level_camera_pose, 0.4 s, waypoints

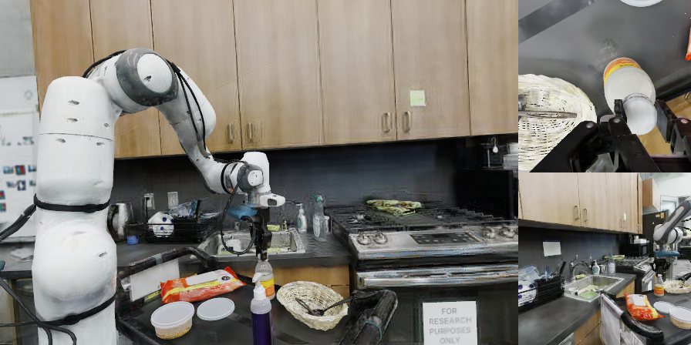R -16 307 883, -3 100 0, -41 -1 91, 35. Camera 459, 0 3 100, 100 7 0
R496577471497600500459499591035

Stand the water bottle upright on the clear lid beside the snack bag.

R468569462499600500460500591000
